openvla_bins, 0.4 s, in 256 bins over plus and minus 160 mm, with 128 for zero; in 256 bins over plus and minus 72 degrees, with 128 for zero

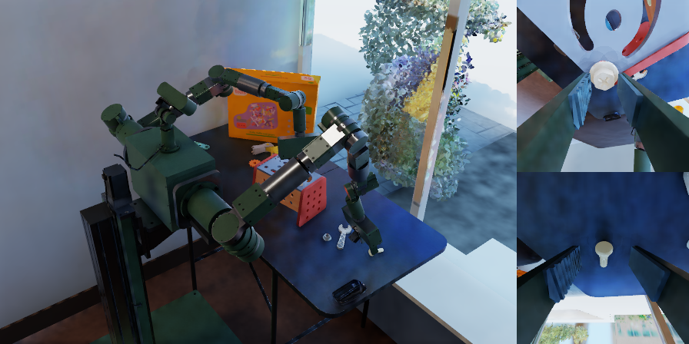R 377 250 1825, 35 68 65, -41 -52 75, 56. L 155 15 1911, 6 94 33, 98 -11 13, 30. Camera 1287, 0 -83 -56

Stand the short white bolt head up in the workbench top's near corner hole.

128 128 128 128 128 128 167 128 131 130 128 128 128 71
